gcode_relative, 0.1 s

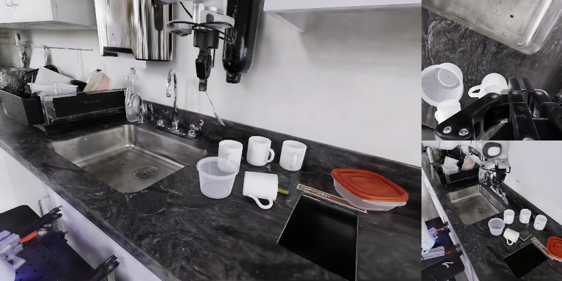R 589 -77 407, -1 2 -100, 92 38 0, 10. Camera 13 -471 497, 80 48 -36, 54 -84 7

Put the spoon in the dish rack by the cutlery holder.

G91 G1 X-8.7 Y18.2 Z7.5 A0.5 B-0.2 C4.6 S0.0
